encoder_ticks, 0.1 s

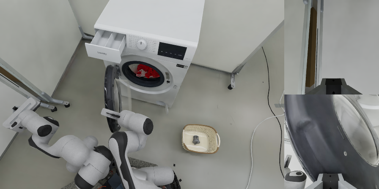R joints 20 -52 15 -137 55 122 58, 241 76 632, 20 79 -57, 20 -61 -77, 0. L joints 76 -51 -6 -161 -14 192 -127, 121 647 615, 25 96 -13, -97 25 0, 0. Camera 12 -168 1444, 44 12 -89, 27 -96 0
2279,1451,2215,485,2673,3438,2710,0,2908,1469,1979,218,1892,4238,605,0

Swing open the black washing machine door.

2291,1476,2266,500,2695,3469,2723,0,2908,1469,1979,218,1892,4238,605,0
